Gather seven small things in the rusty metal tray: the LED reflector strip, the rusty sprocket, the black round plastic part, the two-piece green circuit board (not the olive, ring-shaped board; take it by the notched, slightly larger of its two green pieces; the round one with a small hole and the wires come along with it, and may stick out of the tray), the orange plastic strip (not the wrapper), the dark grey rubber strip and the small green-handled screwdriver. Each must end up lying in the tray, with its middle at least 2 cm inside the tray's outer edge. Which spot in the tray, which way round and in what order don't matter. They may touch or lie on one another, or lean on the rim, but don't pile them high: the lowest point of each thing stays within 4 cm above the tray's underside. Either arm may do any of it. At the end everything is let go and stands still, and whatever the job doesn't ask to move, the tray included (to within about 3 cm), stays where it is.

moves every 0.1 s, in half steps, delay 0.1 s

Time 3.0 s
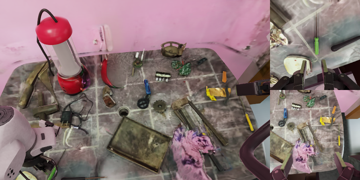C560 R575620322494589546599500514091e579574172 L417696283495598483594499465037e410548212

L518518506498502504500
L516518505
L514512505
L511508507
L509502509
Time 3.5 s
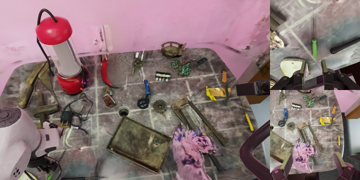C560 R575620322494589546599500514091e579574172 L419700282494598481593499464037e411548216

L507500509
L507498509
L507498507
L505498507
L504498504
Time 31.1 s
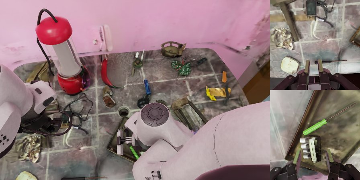C560 R511704302501600499493501600058e558551248 L428668306500600500600500507022e409549202

R526434567502540502533
R527454577500542502533
R528474585500542500530
R526488587500542500521
R524500591498542500512
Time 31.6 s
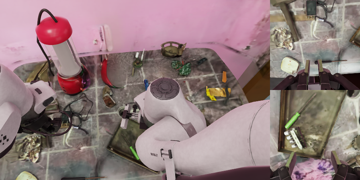C560 R516693314500600500515500599079e565549244 L428668306500600500600500507022e409549202

R521508592498542500500
R521512594498544500500
R519514596498544500500
R519516596498544500500
R517518596496542500500
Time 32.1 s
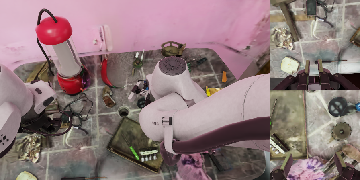C560 R522692332500600501544499590091e562551252 L428668306500600500600500507022e409549202

R510516569496530500500
R506522563496528500500
R503526555498526502500
R501526552498526502500
R500522538498520502500
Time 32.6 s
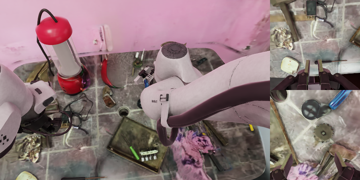C560 R525694345501600501560499580091e559554261 L428668306500600500600500507022e409549202

R497526532498516504500
R494528524498514504500
R494528522498512504500
R494526520500510504500
R494526520500510504500
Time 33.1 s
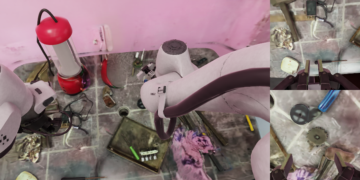C560 R527698349502600500567499574091e557557266 L428668306500600500600500507022e409549202

R494524520500510504500
R494524522502510504500
R494522522502508504500
R492518517502506504500
R491514515504504504500
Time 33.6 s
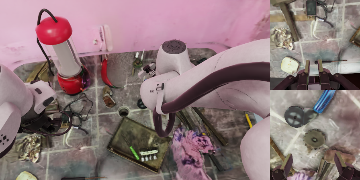C560 R527701351502600498570500571091e556558269 L428668307500600500600500507022e409549202

R491510511504504504500
R491508509
R491508509
R491506509
R491506507
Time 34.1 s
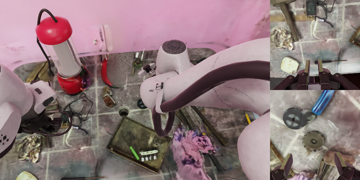C560 R527701352501600499571500570091e556559270 L428668307500600500600500507022e409549202

R494506503
R494504501
R496502500
hold
hold
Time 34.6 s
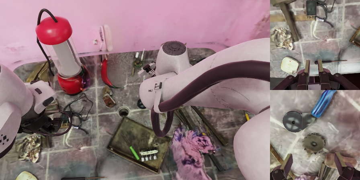C560 R526702353500600500572500569091e555560270 L428668307500600500600500507022e409549202

hold
hold
hold
hold
hold
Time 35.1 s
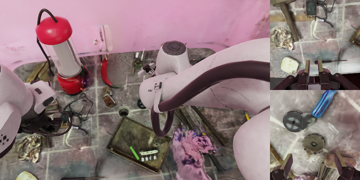C560 R526702353500600500572500570091e555560271 L428668307500600500600500507022e409549202

R498520504502500500500
R497538508504500502500
R497542508
R498548504
R498546502
R496540502
